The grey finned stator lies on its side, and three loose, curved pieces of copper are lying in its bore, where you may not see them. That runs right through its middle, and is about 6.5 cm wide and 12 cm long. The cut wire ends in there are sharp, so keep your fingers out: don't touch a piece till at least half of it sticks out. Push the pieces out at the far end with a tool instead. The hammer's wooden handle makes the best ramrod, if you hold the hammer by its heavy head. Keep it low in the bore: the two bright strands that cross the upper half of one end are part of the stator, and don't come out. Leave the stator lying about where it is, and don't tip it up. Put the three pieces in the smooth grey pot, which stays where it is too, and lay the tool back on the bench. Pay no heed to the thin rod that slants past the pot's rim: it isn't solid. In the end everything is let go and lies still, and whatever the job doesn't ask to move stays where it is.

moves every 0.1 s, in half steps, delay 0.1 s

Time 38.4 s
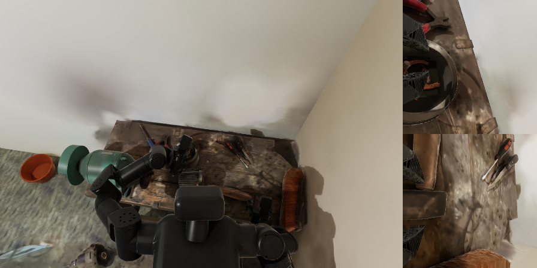C557 R570809352516569571597500477064e580747227 L469793420500571570591529470035e397750342

L498478502
L498496502
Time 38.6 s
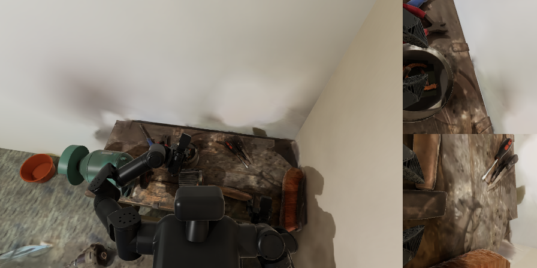C557 R570809352516569571597500477064e580747227 L469788419501570571591529471042e397749342

hold
hold
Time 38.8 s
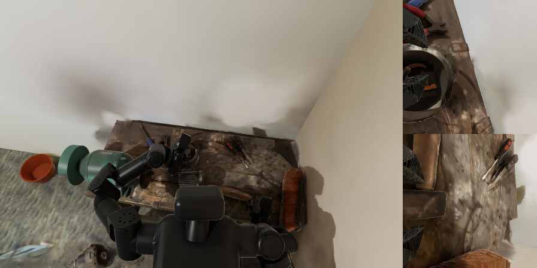C557 R570809352516569571597500477064e580747227 L469788419501570571591529471042e397749342

hold
hold
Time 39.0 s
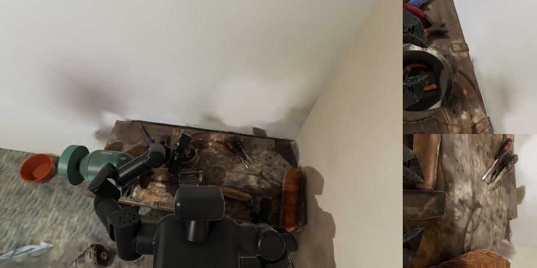C557 R570809352516569571597500477064e580747227 L469788420501570571591529471042e397749342

hold
hold
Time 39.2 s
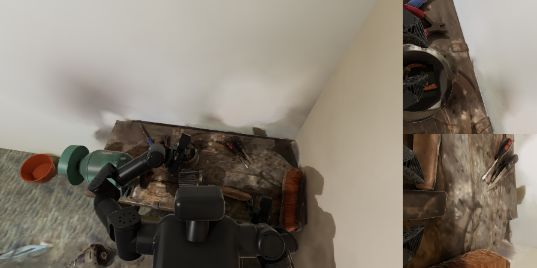C557 R570809352516569571597500477064e580747227 L469788420501570571591529471042e397749342

hold
hold
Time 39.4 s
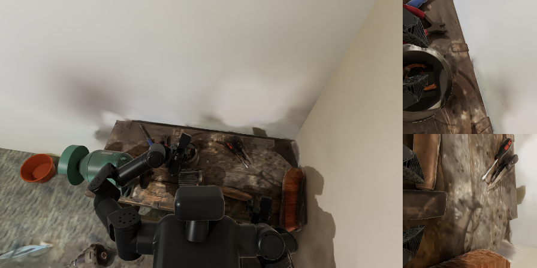C557 R570809352516569571597500477064e580747227 L469788420501570571591529471042e397749342

hold
hold
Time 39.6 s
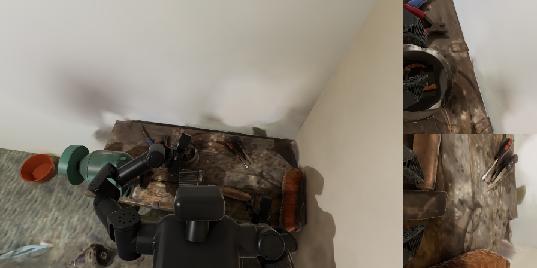C557 R570809352516569571597500477064e580747227 L469788420501570571591529471042e397749342

hold
hold
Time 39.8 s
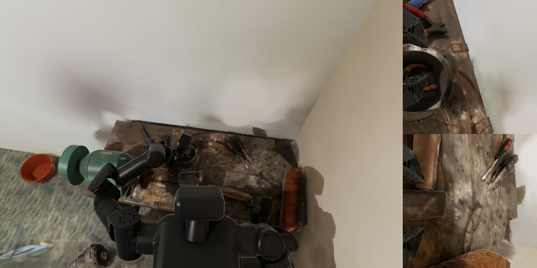C557 R570809352516569571597500477064e580747227 L469788420501570571591529471042e397749342

done
